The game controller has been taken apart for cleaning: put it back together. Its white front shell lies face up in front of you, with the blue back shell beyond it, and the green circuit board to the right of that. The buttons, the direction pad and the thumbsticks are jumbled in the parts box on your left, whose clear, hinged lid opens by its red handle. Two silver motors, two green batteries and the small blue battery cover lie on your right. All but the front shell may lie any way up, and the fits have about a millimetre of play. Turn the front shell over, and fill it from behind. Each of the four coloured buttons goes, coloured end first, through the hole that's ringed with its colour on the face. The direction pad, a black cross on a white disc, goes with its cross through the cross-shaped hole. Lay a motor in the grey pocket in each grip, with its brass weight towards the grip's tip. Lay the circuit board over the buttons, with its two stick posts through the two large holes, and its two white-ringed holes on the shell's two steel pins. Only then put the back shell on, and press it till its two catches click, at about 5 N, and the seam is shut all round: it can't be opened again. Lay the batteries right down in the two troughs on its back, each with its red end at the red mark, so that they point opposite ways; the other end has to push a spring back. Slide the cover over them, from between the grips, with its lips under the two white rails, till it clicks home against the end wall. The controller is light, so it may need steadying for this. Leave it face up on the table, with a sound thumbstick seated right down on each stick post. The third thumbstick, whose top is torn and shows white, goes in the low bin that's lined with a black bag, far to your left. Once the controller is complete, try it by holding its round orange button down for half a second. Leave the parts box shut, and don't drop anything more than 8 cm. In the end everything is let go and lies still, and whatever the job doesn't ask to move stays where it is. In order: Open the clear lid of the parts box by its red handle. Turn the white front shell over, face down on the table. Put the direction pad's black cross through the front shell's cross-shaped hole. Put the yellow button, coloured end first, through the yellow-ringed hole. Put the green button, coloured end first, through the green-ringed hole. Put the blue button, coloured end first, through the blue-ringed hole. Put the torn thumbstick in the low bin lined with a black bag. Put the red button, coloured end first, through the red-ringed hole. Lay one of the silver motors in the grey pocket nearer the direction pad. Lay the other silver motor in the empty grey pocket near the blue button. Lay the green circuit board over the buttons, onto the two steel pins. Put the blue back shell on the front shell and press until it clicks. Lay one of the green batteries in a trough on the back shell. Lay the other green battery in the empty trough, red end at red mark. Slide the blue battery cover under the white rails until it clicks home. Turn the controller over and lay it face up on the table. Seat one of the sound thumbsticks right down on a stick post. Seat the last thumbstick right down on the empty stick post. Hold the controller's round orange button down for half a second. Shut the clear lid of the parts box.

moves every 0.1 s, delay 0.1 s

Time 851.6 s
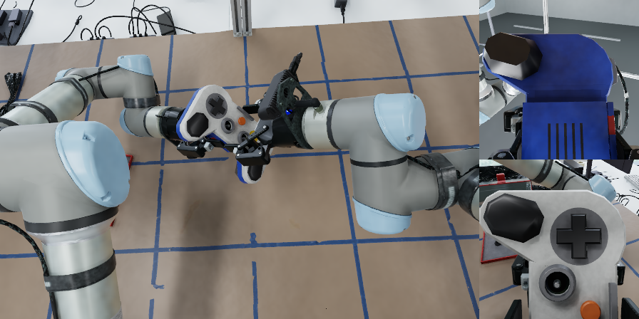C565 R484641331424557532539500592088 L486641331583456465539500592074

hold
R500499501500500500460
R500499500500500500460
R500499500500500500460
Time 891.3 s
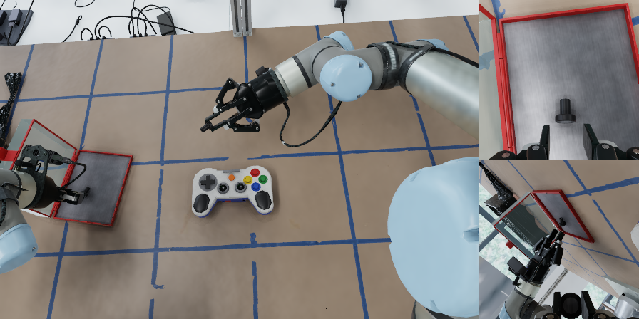C565 R469658344412533466547566442022 L380697318508596525596500473034

R500493501521491499490
R500494501514494500490
R500496501508496500490
R500497501504498500490
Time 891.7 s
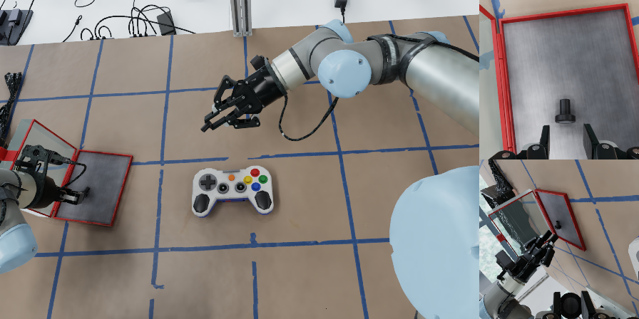C565 R469657344415540466552575458022 L380697318508596525596500473034

R500498500
R500498500
hold
hold
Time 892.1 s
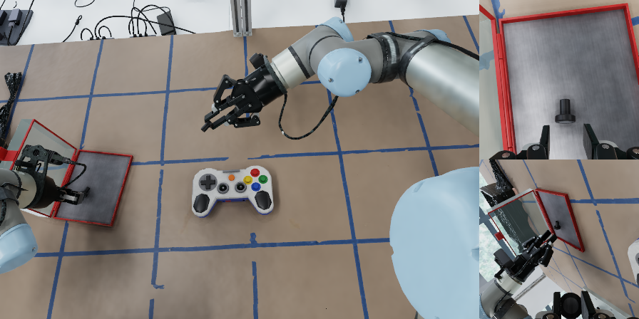C565 R469657344415541466552576461022 L380697318508596525596500473034

hold
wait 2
R500502498502499500490
R499506494506497500490
R499513488513494500490
